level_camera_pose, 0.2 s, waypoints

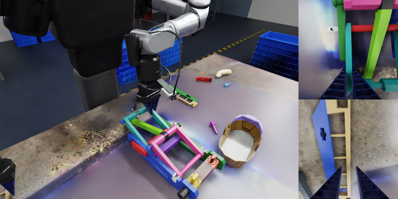R -413 529 246, 2 100 -1, 88 -1 48, 34. L 14 475 542, 12 98 -15, -74 -1 -67, 12. Camera 550, 0 60 80, 100 0 0
R397632312502600499588499548034 L504619386512598485426499433012

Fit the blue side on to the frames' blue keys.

R397634312501600500588499548029 L504619386512598485426499433000
